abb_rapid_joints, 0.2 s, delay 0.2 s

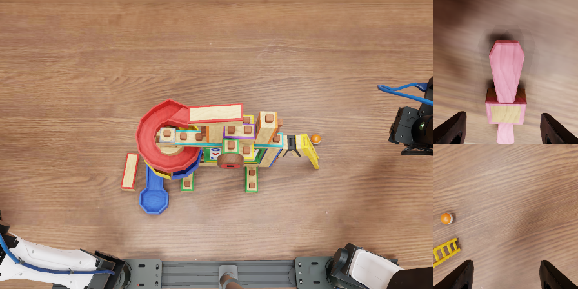R joints -21 78 74 -69 -1 -3, 270 -355 220, 28 -9 -95, -32 -95 0, 49. L joints 67 113 71 -58 -11 50, 88 545 37, -24 -8 -97, 29 -96 1, 55. Camera 26 42 910, 31 -2 -95, -1 -100 2
T_ROB_R: MoveAbsJ [-21.3,78.1,73.6,-68.7,-1.1,-2.7], vmax, fine, tool0;
T_ROB_R: g_MoveTo 49.4;
T_ROB_L: MoveAbsJ [67.4,113.0,71.3,-57.9,-11.2,49.6], vmax, fine, tool0;
T_ROB_L: g_MoveTo 54.7;

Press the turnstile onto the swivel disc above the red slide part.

T_ROB_R: g_MoveTo 49.1;
T_ROB_L: MoveAbsJ [67.9,114.2,69.4,-55.1,-11.4,50.3], vmax, fine, tool0;
T_ROB_L: g_MoveTo 55.7;
